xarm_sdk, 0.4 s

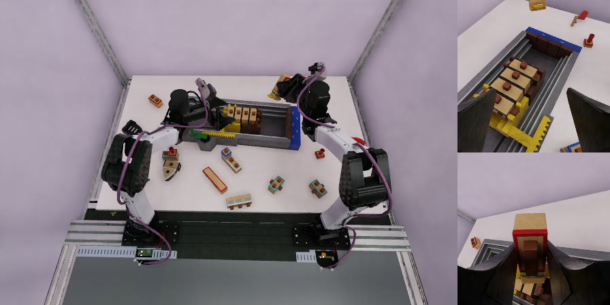R 499 -173 248, 95 31 -7, 23 -83 -51, 31. L 417 34 195, 40 -91 -7, -91 -40 6, 87. Camera -168 6 935, 48 2 -88, 2 -100 -2
right.set_servo_cartesian([499.0, -172.6, 248.5, -97.5, -58.9, -65.4])
right.set_gripper_position(306)
left.set_servo_cartesian([417.4, 33.6, 195.2, 140.4, -84.4, -26.6])
left.set_gripper_position(848)

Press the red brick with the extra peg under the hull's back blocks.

right.set_servo_cartesian([505.0, -196.4, 249.5, -97.5, -58.9, -68.4])
right.set_gripper_position(0)
left.set_servo_cartesian([451.2, 15.0, 160.7, 174.2, -76.7, -77.0])
left.set_gripper_position(850)
